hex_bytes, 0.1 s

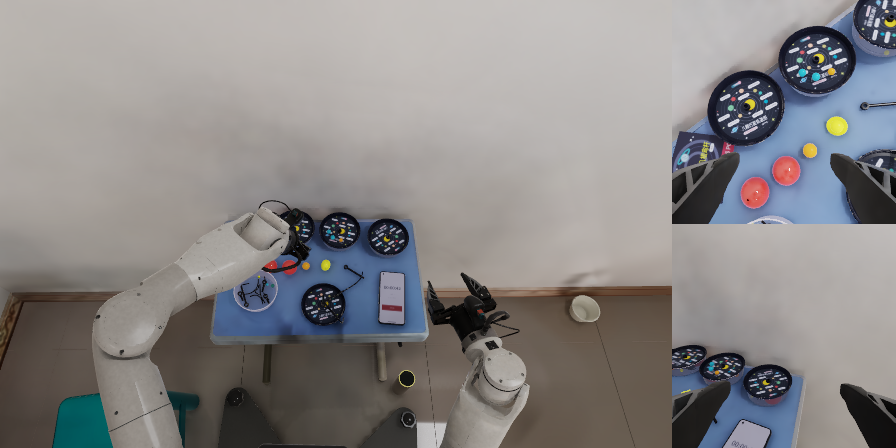R 280 952 388, -24 27 93, 97 -1 26, 82. L -95 1033 535, 20 90 40, 79 10 -61, 70. Camera 1197, 2 87 50, 100 -2 0

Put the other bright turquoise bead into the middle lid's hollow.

done
